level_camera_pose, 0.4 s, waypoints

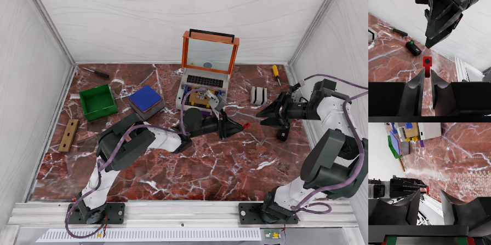R 294 682 427, -66 61 43, 57 79 -24, 39. L 210 704 401, 97 -6 23, 18 -47 -87, 10. Camera 857, 1 86 51, 100 -1 0
R574671357434561543557579476039 L553676350597494523518453413010

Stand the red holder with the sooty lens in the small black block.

R570671350429562534551578465039 L552678349598495522517452414000
